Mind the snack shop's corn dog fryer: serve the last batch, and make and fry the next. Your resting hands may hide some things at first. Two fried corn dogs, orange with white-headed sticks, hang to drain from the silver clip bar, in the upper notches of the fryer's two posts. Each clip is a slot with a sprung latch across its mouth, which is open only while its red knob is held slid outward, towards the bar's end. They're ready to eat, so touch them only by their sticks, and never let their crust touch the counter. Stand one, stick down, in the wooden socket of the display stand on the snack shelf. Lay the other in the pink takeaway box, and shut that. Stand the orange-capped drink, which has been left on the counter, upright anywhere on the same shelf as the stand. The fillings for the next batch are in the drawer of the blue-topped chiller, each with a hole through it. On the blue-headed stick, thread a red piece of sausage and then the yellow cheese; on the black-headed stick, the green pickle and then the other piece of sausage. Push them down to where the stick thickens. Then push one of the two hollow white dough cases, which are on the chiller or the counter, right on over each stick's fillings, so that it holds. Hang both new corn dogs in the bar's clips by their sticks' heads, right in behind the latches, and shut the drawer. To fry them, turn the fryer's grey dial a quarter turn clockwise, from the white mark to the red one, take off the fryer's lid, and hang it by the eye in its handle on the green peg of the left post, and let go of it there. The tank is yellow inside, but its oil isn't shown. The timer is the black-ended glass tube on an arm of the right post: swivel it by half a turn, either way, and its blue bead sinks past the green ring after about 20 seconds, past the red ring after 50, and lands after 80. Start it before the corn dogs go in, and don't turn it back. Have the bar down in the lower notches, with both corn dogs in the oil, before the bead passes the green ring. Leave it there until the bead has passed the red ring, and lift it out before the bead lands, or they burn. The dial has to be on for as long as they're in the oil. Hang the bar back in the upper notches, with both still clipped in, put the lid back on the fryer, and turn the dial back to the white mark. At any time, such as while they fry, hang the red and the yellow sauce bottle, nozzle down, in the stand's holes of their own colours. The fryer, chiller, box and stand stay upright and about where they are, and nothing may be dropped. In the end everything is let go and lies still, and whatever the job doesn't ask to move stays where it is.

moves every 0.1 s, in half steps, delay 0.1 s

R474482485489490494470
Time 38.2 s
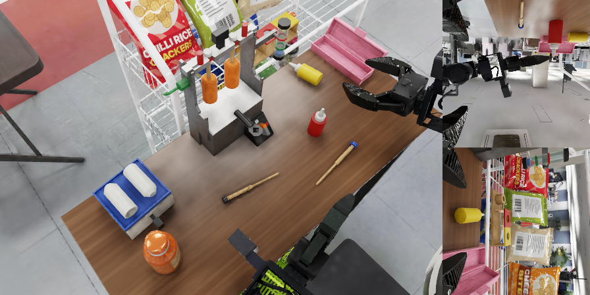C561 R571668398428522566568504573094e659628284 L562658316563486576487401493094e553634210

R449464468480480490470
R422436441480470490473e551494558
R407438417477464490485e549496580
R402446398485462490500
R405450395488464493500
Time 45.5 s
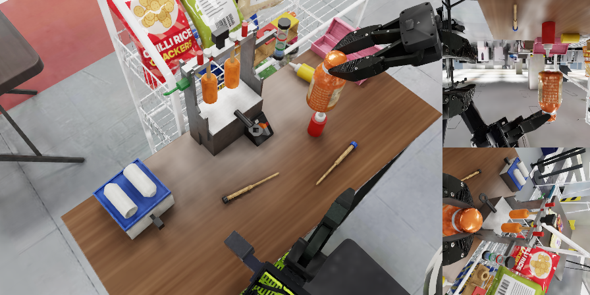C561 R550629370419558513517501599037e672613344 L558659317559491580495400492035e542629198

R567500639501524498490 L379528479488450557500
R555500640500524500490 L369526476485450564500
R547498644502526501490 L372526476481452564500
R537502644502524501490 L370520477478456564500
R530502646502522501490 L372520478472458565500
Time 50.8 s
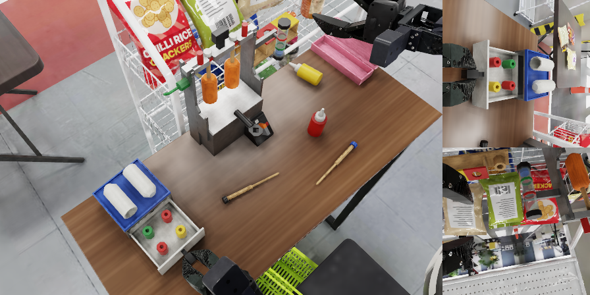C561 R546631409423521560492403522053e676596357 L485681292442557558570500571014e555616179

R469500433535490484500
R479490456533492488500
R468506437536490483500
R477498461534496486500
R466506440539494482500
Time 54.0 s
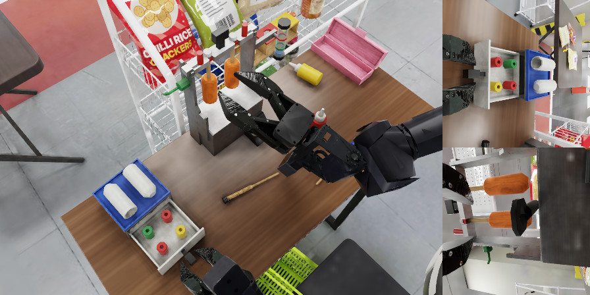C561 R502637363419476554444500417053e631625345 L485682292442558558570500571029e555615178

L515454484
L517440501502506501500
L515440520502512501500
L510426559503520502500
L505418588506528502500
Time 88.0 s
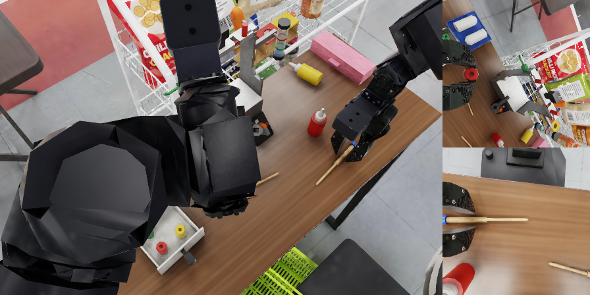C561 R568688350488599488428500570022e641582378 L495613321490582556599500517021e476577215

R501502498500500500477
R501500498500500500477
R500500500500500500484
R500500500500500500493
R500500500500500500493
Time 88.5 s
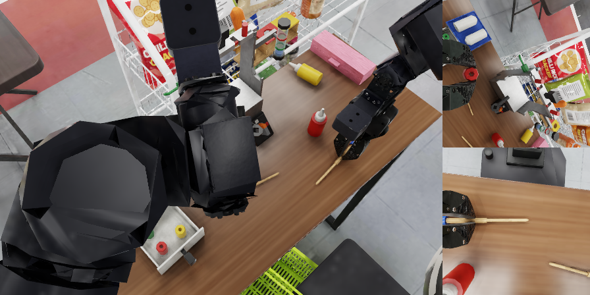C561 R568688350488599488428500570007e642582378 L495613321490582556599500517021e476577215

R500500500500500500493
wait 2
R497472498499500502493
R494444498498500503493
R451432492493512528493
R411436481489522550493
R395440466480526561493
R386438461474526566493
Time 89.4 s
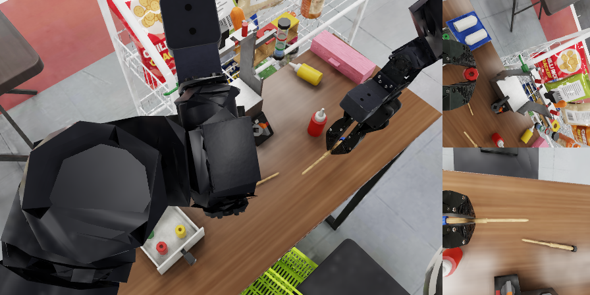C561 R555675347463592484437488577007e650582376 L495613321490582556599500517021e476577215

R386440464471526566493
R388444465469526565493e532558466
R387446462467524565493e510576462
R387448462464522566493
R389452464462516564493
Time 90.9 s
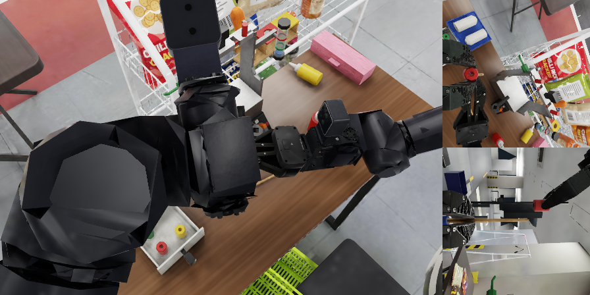C561 R493642326404480483483500598007e632626344 L495613321490582556599500517021e476577215

R499500504
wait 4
L498500516
L496500535
L497506536
L498512529
L499518514
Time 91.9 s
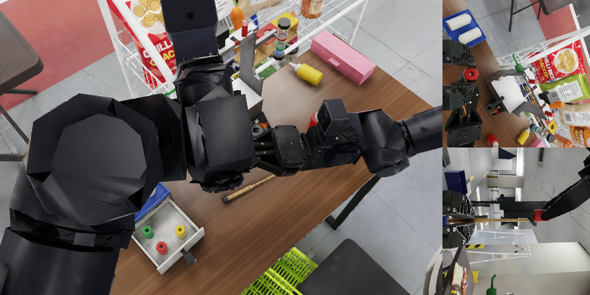C561 R493642327404480483483500599007e632626345 L494614327490582556599500517021e475578220

L502520504
L501530498e502502491
L501536498e503506490
L501552496
R500496497 L501560496
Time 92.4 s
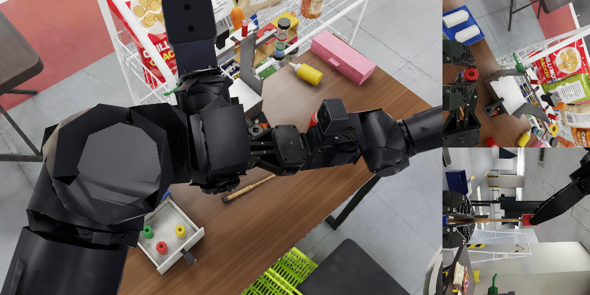C561 R493642327403480484483500599007e632626345 L493620329490582557599501517021e476581220

R500496497 L502560494
R500496497 L502554494
L501540496
L502528497
L501514498
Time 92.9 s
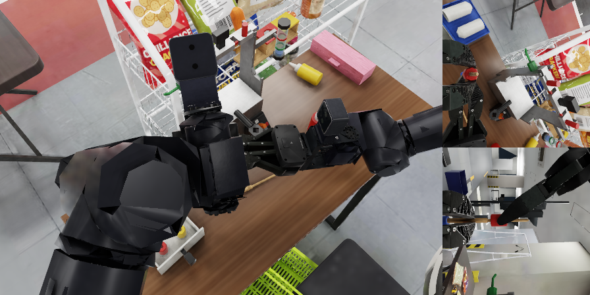C561 R493642327403480483483500599007e632626345 L493632328490582556599500517021e478586218

L501506498
hold
hold
L501502498499500502514
L501502498499500502512
L501502498500500500510
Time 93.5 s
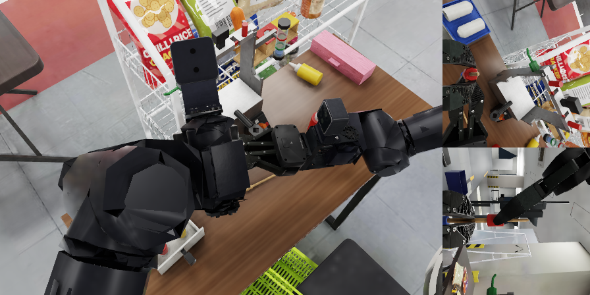C561 R493642327403480483483500599007e632626345 L493634328490582556599501517024e478586217

hold
hold
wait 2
L502476484
L505454468
L495478458496490499500
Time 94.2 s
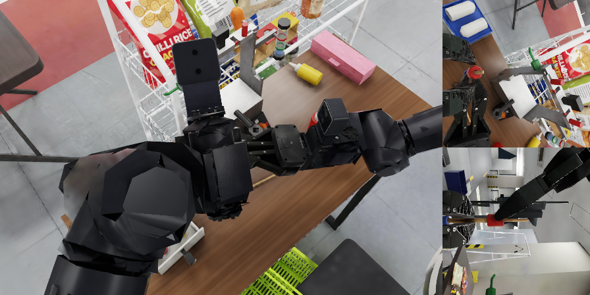C561 R493642327404480483483500599007e632626345 L495631326490582556599500517031e478585216

L487514452492480497500
L482576445488468493500
L474618442486460492500
L477644439485458490500
L478644437486456492500
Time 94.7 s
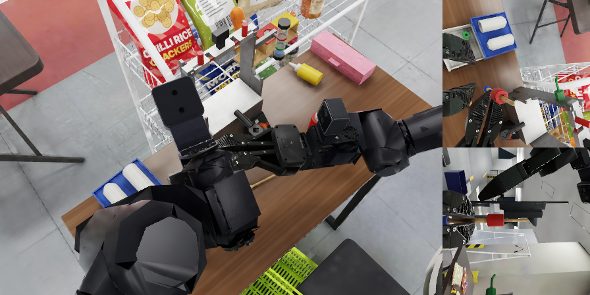C561 R493642327404480483483500599007e632626345 L489643315480586547591499542031e480584206

L481630440488460493500
L483620444487464495500
L486590459490472497500e523542490
L498566473495482496500e521536493
L501532488500490497500
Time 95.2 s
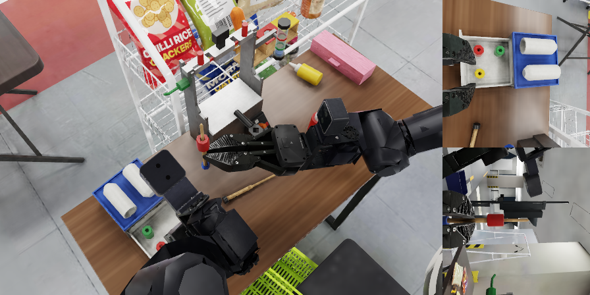C561 R493642327404480483483500599007e632626345 L483671303471590531574500568031e486592201

L502512494
hold
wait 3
L494516508
L487532513
L486540514
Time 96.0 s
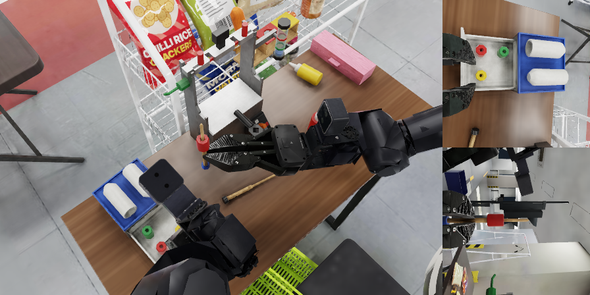C561 R493642327404480483483500599007e632626345 L482675303470591530571500570031e487595201

L489536514
L490532513
L490528510
L495516506
L499504502
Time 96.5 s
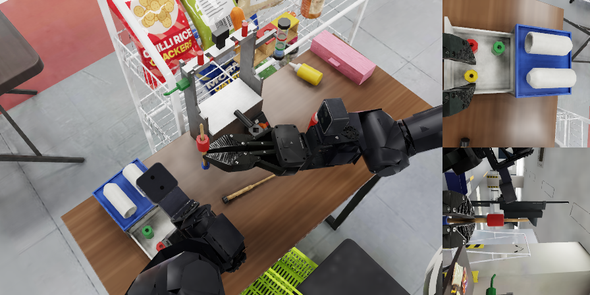C561 R493642327404480483483500599007e632626345 L479683305470591530571500570031e488600205

hold
hold
hold
L499500502500502500469
L500500500500500500469
L498500499499500502477
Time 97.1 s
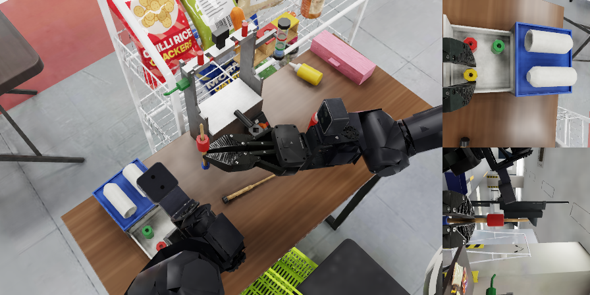C561 R493642327404480483483500599007e632626345 L480683306471591531572500570022e488600205

L498500499499500502480
L502500501500500500480
L502500501500500500480
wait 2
L500472500
L502442501500504500490
L503418512501526496490
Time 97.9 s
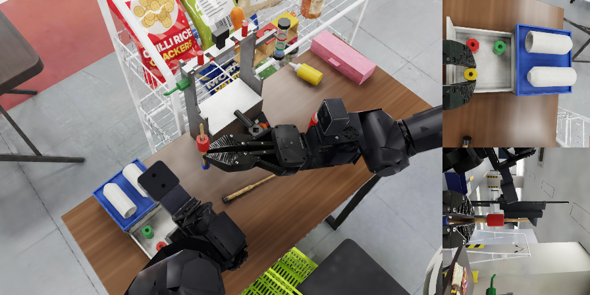C561 R493642327404480483483500599007e632626345 L480680305471591530572500569020e487598205

L506412518499548492490
L506392525499566489490
L508380532500576487490
L508362542503568492490
L516352548507558495490
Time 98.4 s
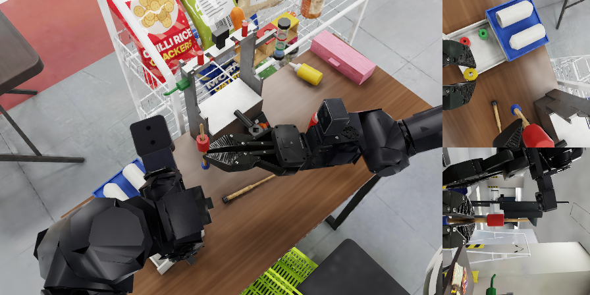C561 R493642327404480483483500599007e632626345 L486658308500594535597492523020e480586211

L525348550510534500490
L521350547509510507490
L524370537507492513490
L522382533508482516490
L518414519506482512490
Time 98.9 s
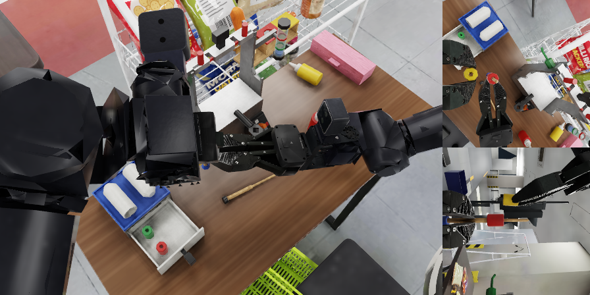C561 R493642327404480483483500599007e632626345 L493623319501592540600495508020e474573224

L513438513505484509490e494450501
L505470504501492506490e497466498
L498486499
hold
hold
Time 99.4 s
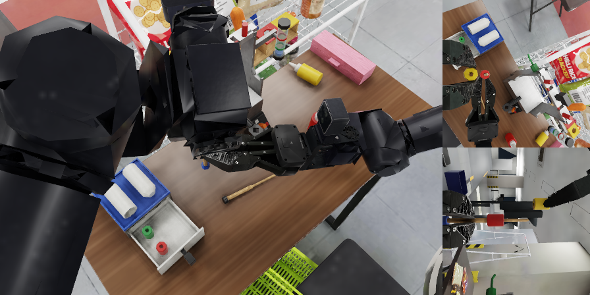C561 R493642327403480483483500599007e632626345 L495613321493591541599500517020e473565225

hold
L498500519
L494502536
L494506536
L496510528e499492517
L499516514e500492503
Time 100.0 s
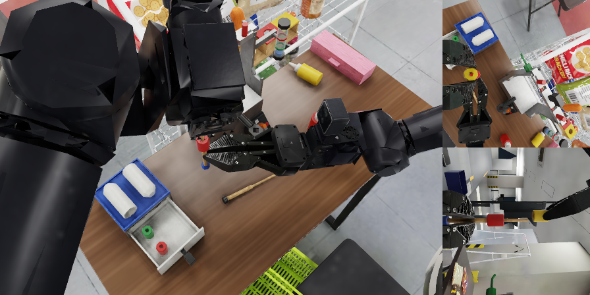C561 R493642327403480483483500599007e632626345 L494613327493591541599500517020e472565229

L496518505
L498526499
L501534498
L501542498
L501546498
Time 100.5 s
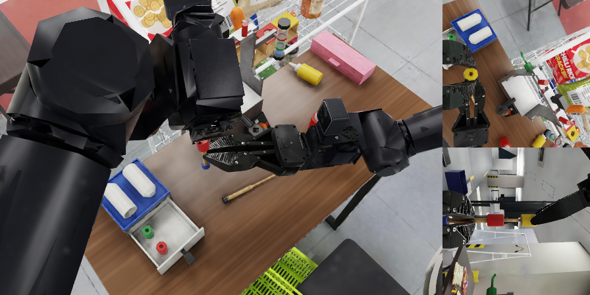C561 R493642327403480483483500599007e632626345 L494619328492591541599501516020e473566230

L501538496
L502528497
L501512498
L501506498
hold
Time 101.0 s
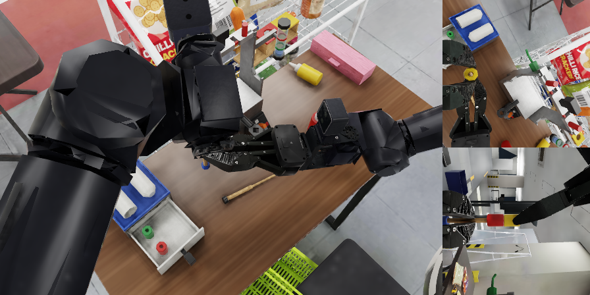C561 R493642327403480483483500599007e632626345 L493626328492591541599501517020e473569229

hold
L501502498503500500526
L501502498503500500526
L501502498500500500524
L499498502500500500511
hold
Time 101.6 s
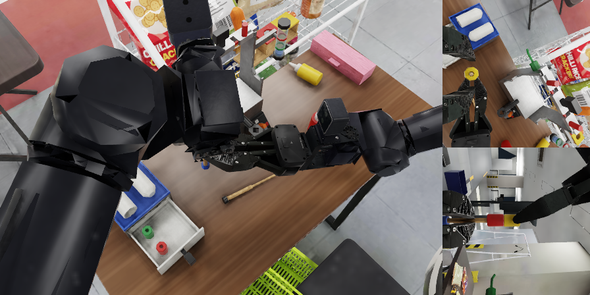C561 R493642327404480483483500599007e632626345 L494626328493591542599500517043e473569228

hold
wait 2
L501476488
L503452477
L490466464498492499500
L479494456496484499500
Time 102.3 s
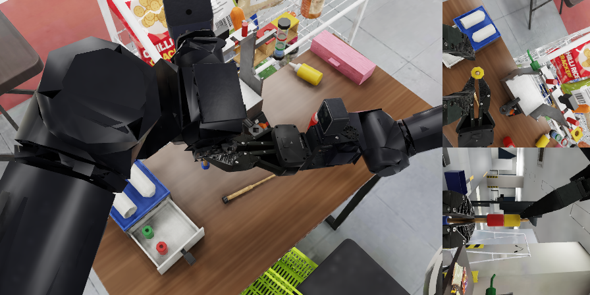C561 R493642327404480483483500599007e632626345 L494621325493591542599500517045e473568226

L454552451491472495500
L435594454488466493500
L417616463486462492500
L412612476488462493500
L405608489488462493500
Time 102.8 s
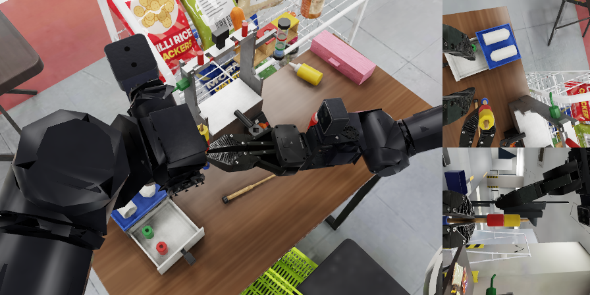C561 R493642327403480483483500599007e632626345 L479637316487594532590498543045e474571218

L404604496489464494500
L413594500491468495500
L423584501490472497500
L443562501494480498500
L462546500496486499500
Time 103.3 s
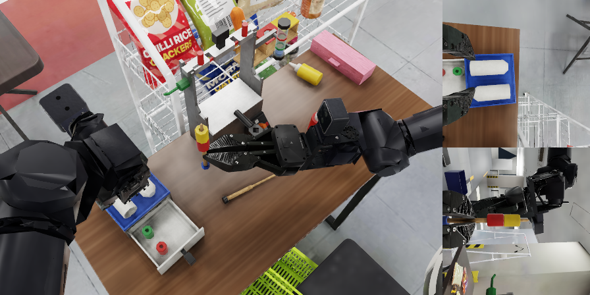C561 R493642327403480483483500599007e632626345 L456659316482596521575500567045e474577224

L481524498497492500500
L497510500
L503504500
L503504500
hold
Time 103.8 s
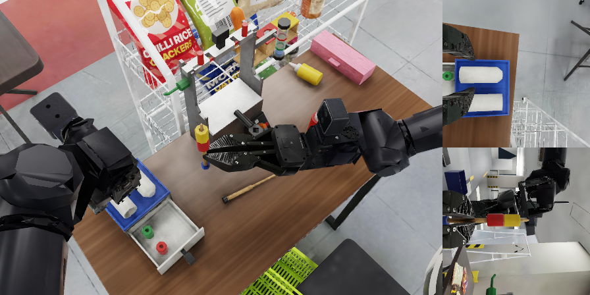C561 R493642327403480483483500599007e632626345 L452663316481596518571500570045e475579227

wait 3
L496518505
L494536508500502500500
L494542508
L495540506
L495534506
L496532505
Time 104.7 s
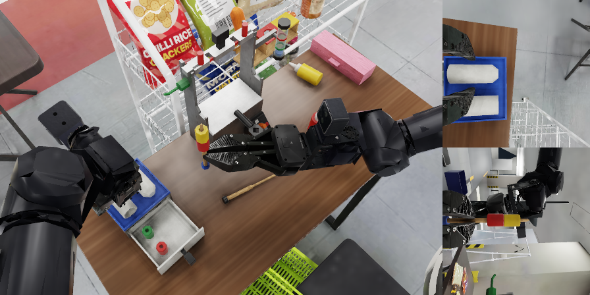C561 R493642327403480483483500599007e632626345 L451671318481596519572501569045e475582230

L496518502
L500506500
hold
hold
L500500500501502498460
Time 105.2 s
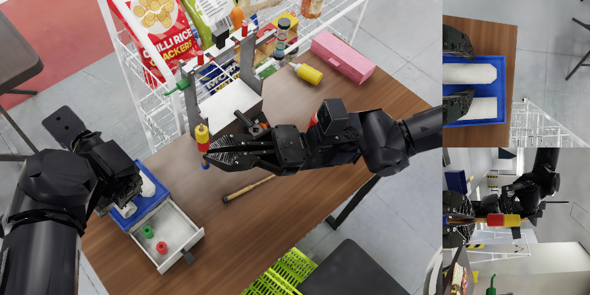C561 R493642327403480483483500599007e632626345 L450674318481596518572501570045e476583231

L500500500501502498460
L496498499500500500463
L497498500500500500470
L499498502500500500470
L500498500500500500470
